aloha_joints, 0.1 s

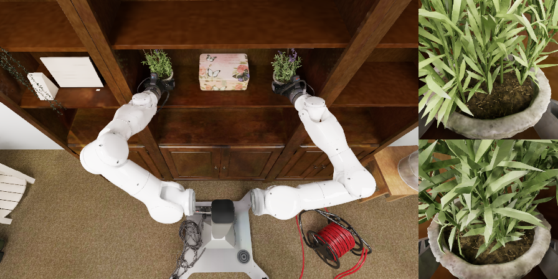R joints 18 -8 -3 -106 103 34 -17, 608 -323 425, 91 16 -37, 18 -98 0, 86. L joints 108 56 -92 -102 -143 -6 2, 643 289 424, 92 -12 -38, -13 -99 1, 85. Camera -187 41 1264, 49 1 -87, 0 -100 -1
[1.886, 0.978, -1.609, -1.786, -2.490, -0.098, 0.036, 0.98, 0.310, -0.139, -0.050, -1.846, 1.796, 0.587, -0.305, 0.99]

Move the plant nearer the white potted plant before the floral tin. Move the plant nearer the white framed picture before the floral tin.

[1.912, 0.983, -1.622, -1.765, -2.490, -0.100, 0.029, 0.99, 0.303, -0.155, -0.055, -1.829, 1.794, 0.577, -0.302, 1.00]
